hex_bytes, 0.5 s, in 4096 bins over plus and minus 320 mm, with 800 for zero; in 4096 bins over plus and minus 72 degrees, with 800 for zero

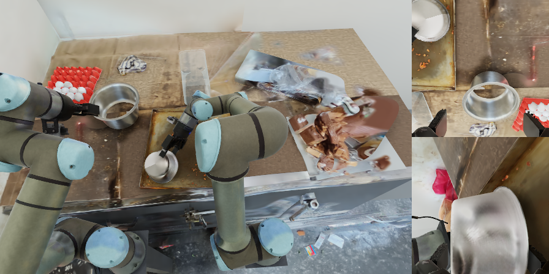R -184 965 478, -53 57 -63, 36 82 44, 88. L -403 619 461, -2 88 48, -100 0 -5, 87. Camera 1051, -1 86 51, 100 1 0

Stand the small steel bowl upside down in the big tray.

7E88597EC81E82E81B017800800800800800800017
